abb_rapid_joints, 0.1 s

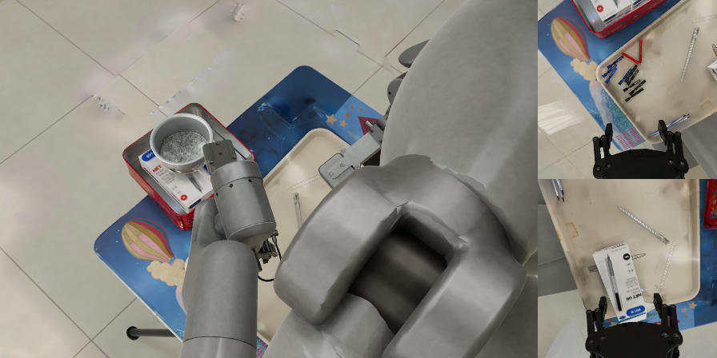R joints -3 43 -54 -116 -32 57 48, 192 -127 112, 10 12 -99, 99 -10 9, 70. L joints 0 40 46 -118 -90 66 65, 233 145 152, 14 -5 -99, -48 -88 -2, 70. Camera -33 368 1003, 34 -37 -86, -73 -68 0
T_ROB_R: MoveAbsJ [-3.1,43.3,-53.9,-116.3,-31.9,56.9,47.8], vmax, fine, tool0;
T_ROB_R: g_MoveTo 70.4;
T_ROB_L: MoveAbsJ [-0.4,40.4,45.9,-118.3,-89.8,66.2,64.9], vmax, fine, tool0;
T_ROB_L: g_MoveTo 70.4;

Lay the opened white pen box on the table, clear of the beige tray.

T_ROB_R: MoveAbsJ [1.2,41.2,-58.4,-112.7,-37.7,56.1,54.3], vmax, fine, tool0;
T_ROB_L: MoveAbsJ [-4.3,38.3,48.5,-115.1,-97.6,68.4,71.4], vmax, fine, tool0;
